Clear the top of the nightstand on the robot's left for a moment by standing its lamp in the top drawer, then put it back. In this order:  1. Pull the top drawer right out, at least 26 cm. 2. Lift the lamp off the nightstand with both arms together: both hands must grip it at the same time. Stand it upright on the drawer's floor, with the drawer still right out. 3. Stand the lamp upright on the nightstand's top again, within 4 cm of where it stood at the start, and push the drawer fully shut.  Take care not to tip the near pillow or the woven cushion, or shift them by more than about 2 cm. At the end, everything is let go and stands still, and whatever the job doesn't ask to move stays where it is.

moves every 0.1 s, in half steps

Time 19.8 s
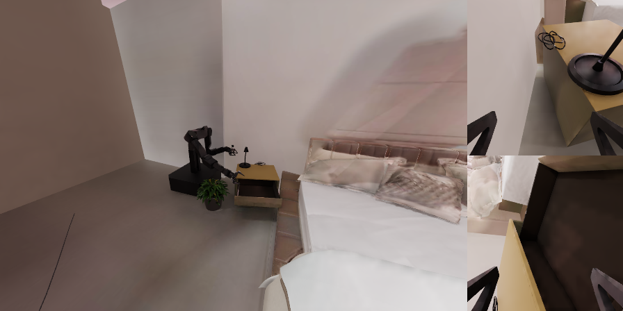C520 R527695577590541485456586473098e420661626 L515676731587537468466501406099e410687783

R504494501
hold
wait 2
R498482517493492499500
R499462534487486499500
R498428555476482494500
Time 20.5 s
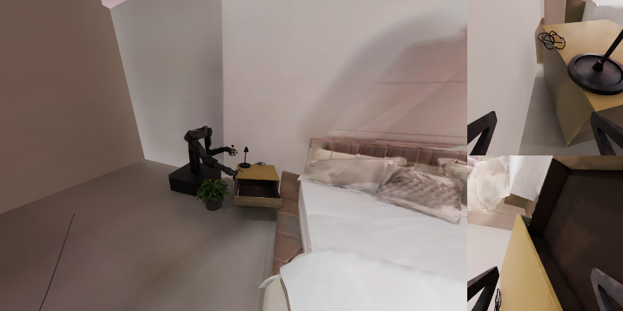C520 R529688582591539489460584464098e420663628 L515676731587537468466501406099e410687782

R492420574470476494500
R491402587466470493500 L508502480501504496500
R494386587461468492500 L515504460500506492500
R492386591459466489500 L522512441501508490493
R490400602457462490500 L527510430500510489493
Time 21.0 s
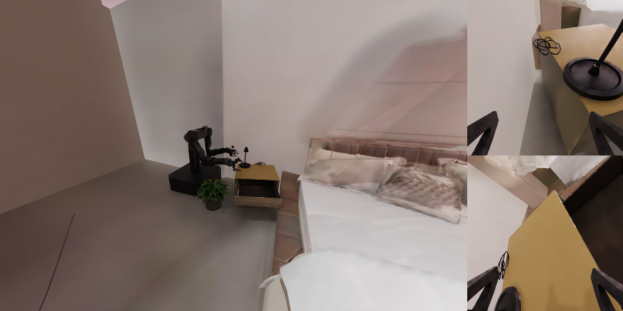C520 R528665605593535506479568430098e415669635 L517677725589531466463504407094e412687780

R486424610457460493500 L528510425501512490492
R486432610457460493500 L527512430501510490500
R486438604457462493500 L527510427500512489494
R486440601457462493500 L525512425501512490500
R484442603457462496500 L528512428502510489493
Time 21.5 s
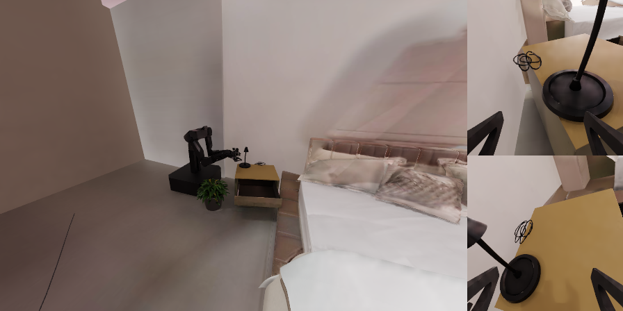C520 R526650636588537528513539409098e416668634 L524678709588520458455510411084e420687774

R486440598456462495500 L528510428501510490495
R490430594456462492500 L527512427501512490494
R489428591456462492500 L527512427502512489500
R512456584464470492500 L527514427501510490493
R534484578473478494500 L525512425501510490495
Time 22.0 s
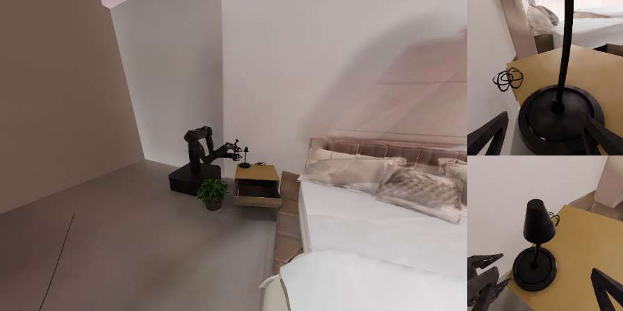C520 R526636661580545540543503410098e424661631 L530680693586510450449516416073e429686767

R539516549487488502500 L521510435502510491495e547486475
R538528532499496504500 L519508450503508494500e545486484
R521526506 L510506471
R507516498 L508504491
R501504496 L504500498
